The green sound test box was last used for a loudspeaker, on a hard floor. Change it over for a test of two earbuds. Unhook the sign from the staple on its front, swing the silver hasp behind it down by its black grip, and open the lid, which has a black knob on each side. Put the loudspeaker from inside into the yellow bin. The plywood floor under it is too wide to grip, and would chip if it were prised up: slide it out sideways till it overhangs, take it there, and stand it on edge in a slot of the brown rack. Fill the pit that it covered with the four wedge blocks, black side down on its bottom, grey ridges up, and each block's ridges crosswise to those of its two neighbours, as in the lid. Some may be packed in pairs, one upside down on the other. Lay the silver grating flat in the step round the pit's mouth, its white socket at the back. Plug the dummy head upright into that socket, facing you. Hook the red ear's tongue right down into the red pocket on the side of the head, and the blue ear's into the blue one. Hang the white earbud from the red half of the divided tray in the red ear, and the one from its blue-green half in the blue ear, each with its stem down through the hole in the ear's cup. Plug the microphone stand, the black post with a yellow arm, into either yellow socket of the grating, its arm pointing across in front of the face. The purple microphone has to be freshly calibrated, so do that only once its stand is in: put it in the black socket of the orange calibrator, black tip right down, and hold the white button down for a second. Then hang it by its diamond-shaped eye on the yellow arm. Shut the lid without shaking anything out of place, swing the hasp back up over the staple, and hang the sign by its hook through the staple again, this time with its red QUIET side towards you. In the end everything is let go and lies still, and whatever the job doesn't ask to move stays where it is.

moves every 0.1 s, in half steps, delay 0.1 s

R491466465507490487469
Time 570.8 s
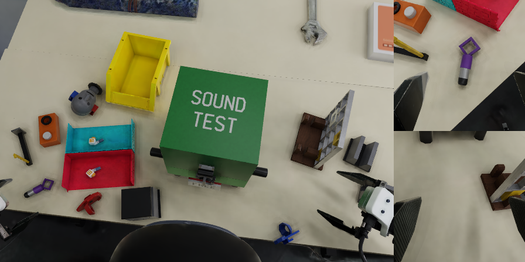C566 R566654287430547554552482583082e571625225 L411657283539569561566525429082e420619220

R482434431514480473469
R453408450528478457482
R431398492542480448500e507426425
R409416536551488445500e504446455
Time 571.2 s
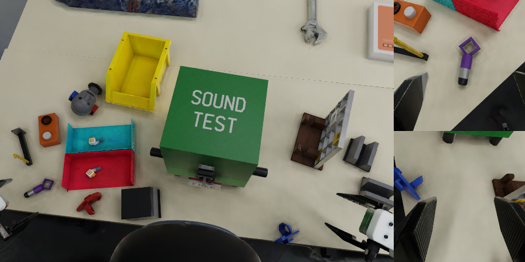C566 R564647277433555550542473586052e572618213 L411657283539569561566525429082e420619220

R397436561555494445500
R395462563562498452500
R402488547562502456500
R424508523554500471500
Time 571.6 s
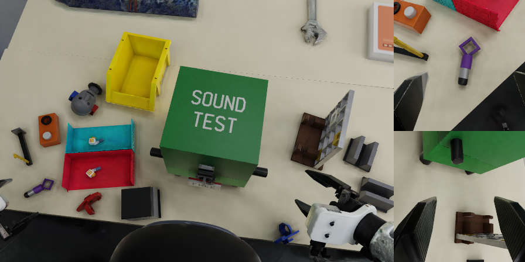C566 R544634287450554567520432570052e573612207 L411657283539569561566525429082e420619220

R446516505544498480500
R459524496537496485500
R459526492537492487500
R457530486535490489500
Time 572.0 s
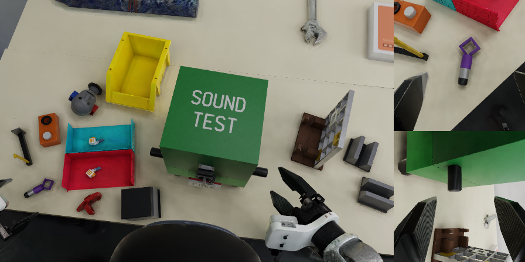C566 R535636289455539580510413548052e570616205 L411657283539569561566525429082e420619220

R456536480534490493500
R454540478534490493500
R452542476534488495500
R450544476534488495500
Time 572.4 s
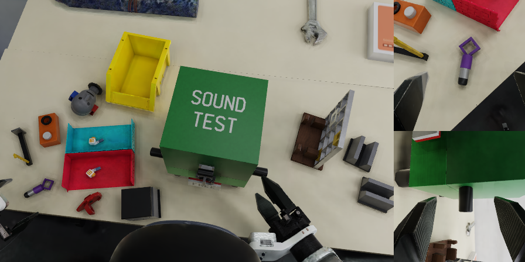C566 R529640287454525585505405530052e566621203 L411657283539569561566525429082e420619220

R446542475534488495500e455540490
R442542475534488495500e455540494
R439542473534486495500
R456530480522488498500
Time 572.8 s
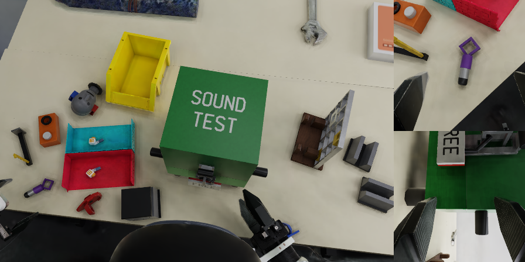C566 R520647284449505586500400506052e558628201 L411657283539569561566525429082e420619220

R475516484508492499500
R485504489
R487500493
R488498495
